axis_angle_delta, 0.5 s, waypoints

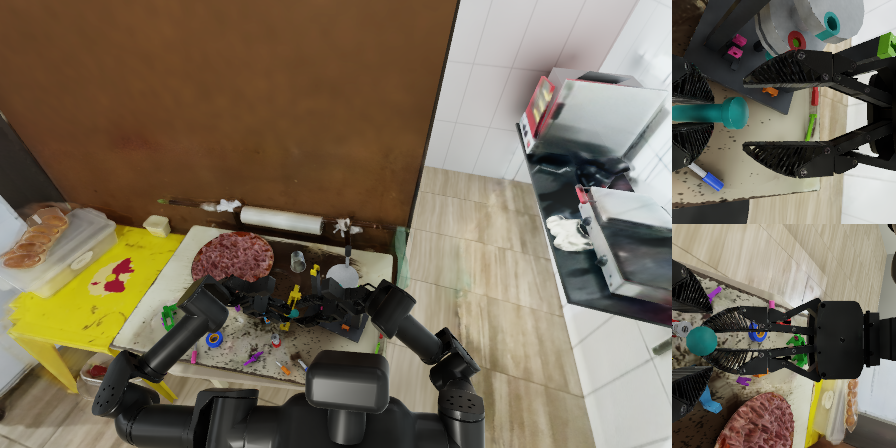R 369 148 250, 5 86 -50, 100 -2 6, 45. L 374 191 220, 4 -66 -75, -100 2 -7, 16. Camera -121 26 1207, 68 1 -73, 4 -100 2

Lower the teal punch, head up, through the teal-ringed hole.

right position: 0.1 1.0 -0.5; rotation: -0.63 -0.78 0.02 0.2; gripper: 0.0
left position: 0.0 0.0 0.0; rotation: -0.88 0.44 0.17 0.1; gripper: 0.0
